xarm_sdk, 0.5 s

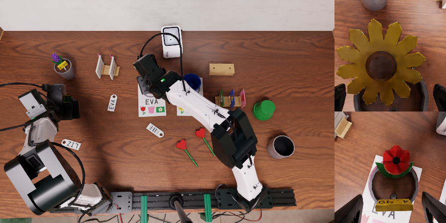R 443 85 125, 53 19 -83, 35 -94 1, 60. L 359 414 78, 59 1 -81, 0 -100 -1, 91. Camera 32 51 926, 33 -3 -94, -2 -100 3
right.set_servo_cartesian([443.0, 84.6, 124.6, 179.5, -34.2, 20.5])
right.set_gripper_position(559)
left.set_servo_cartesian([359.2, 414.3, 77.9, -179.4, -35.9, 0.0])
left.set_gripper_position(842)

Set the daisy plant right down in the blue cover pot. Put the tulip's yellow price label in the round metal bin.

right.set_servo_cartesian([441.0, 80.8, 113.2, 178.0, -33.1, 21.8])
right.set_gripper_position(558)
left.set_servo_cartesian([357.8, 413.9, 75.9, -179.5, -35.7, 0.1])
left.set_gripper_position(850)
